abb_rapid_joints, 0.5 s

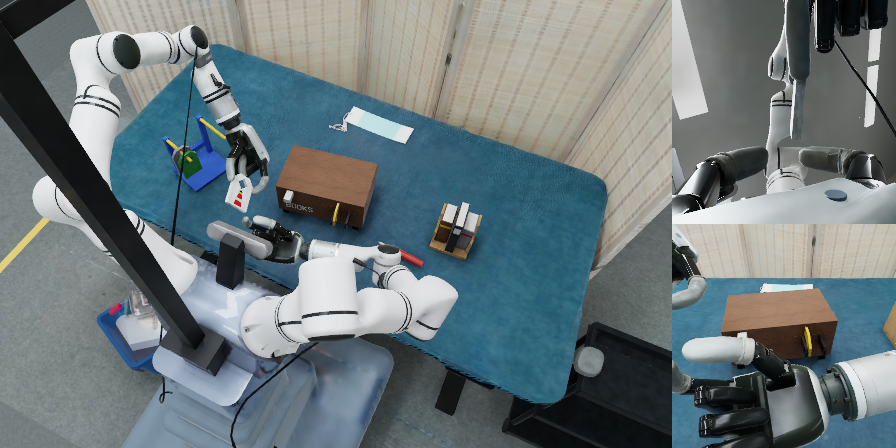R joints 33 -111 44 -63 156 64 -145, 203 61 250, -2 58 81, -4 81 -58, 23, tips -2 95 120, -15 116 149, -15 87 76, -34 78 72, -51 80 66. L joints -83 -65 9 -52 -13 -81 21, 257 109 288, -90 -44 2, 26 -57 -78, 53, tips 4 85 133, 20 132 151, 21 87 84, 37 78 73, 54 80 67. Camera -237 -341 1155, 48 22 -85, 42 -91 1
T_ROB_R: MoveAbsJ [33.5,-110.7,43.7,-63.3,155.8,63.8,-144.6], vmax, fine, tool0;
T_ROB_R: g_MoveTo 22.7;
T_ROB_R: Set_thumb [-2.1,95.4,120.4];
T_ROB_R: Set_index [-14.6,115.8,149.2];
T_ROB_R: Set_middle [-15.4,86.7,76.4];
T_ROB_R: Set_ring [-34.3,78.5,72.5];
T_ROB_R: Set_little [-51.5,80.4,66.3];
T_ROB_L: MoveAbsJ [-83.2,-64.5,8.9,-52.2,-13.0,-81.1,21.4], vmax, fine, tool0;
T_ROB_L: g_MoveTo 53.1;
T_ROB_L: Set_thumb [4.1,84.7,132.6];
T_ROB_L: Set_index [19.8,131.8,151.2];
T_ROB_L: Set_middle [21.2,86.7,83.8];
T_ROB_L: Set_ring [37.0,77.7,72.6];
T_ROB_L: Set_little [54.3,79.9,67.2];

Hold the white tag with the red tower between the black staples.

T_ROB_R: g_MoveTo 22.1;
T_ROB_R: Set_ring [-34.2,78.5,72.4];
T_ROB_L: MoveAbsJ [-85.5,-66.2,9.1,-51.6,-12.8,-83.2,18.8], vmax, fine, tool0;
T_ROB_L: g_MoveTo 0.3;
T_ROB_L: Set_thumb [4.1,84.6,132.7];
T_ROB_L: Set_index [19.9,131.6,151.2];
